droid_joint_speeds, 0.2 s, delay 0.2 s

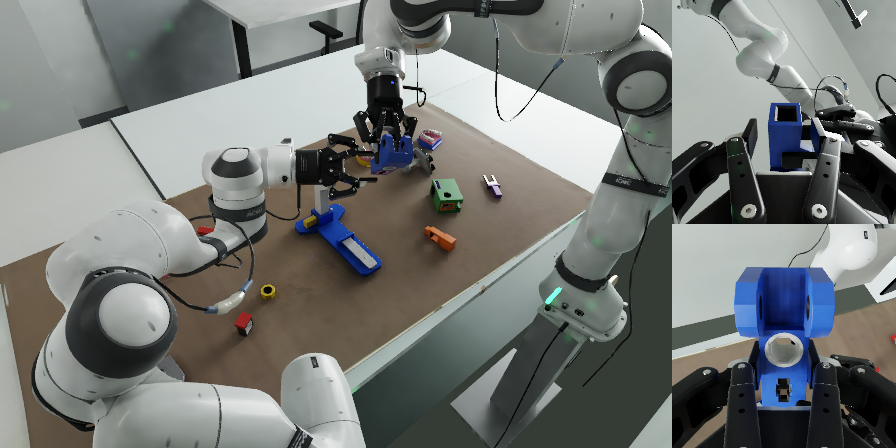R joints 19 4 12 -93 46 79 -128, 322 25 370, -64 44 -63, 39 89 23, 37. L joints 63 51 -100 -127 -43 113 -36, 347 40 340, -56 -83 -2, 65 -45 61, 55. Camera -175 522 868, 57 -42 -70, -59 -81 0

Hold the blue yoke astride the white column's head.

[0.00, 0.01, 0.00, 0.00, 0.00, 0.00, 0.00, 1.00, -0.03, 0.00, -0.01, -0.02, -0.02, 0.05, 0.01, 0.38]
